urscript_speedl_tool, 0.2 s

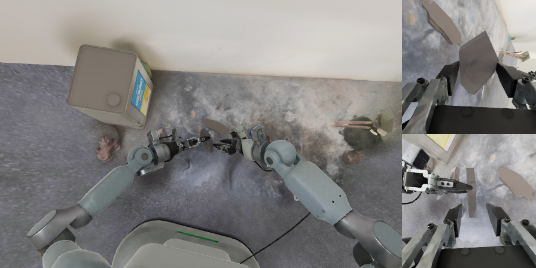R 68 1082 114, -63 75 21, 74 50 46, 39. L 11 1123 134, 80 53 30, 52 -85 11, 53. Camera 1268, 0 99 14, 100 0 0

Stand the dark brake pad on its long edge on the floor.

speedl(in_tool([-0.008, -0.009, 0.111, 0.05, 0.02, -0.02]), a=5) # right
rq_move(157) # right
speedl(in_tool([0.005, 0.007, 0.000, -0.02, 0.02, -0.02]), a=5) # left
rq_move(223) # left
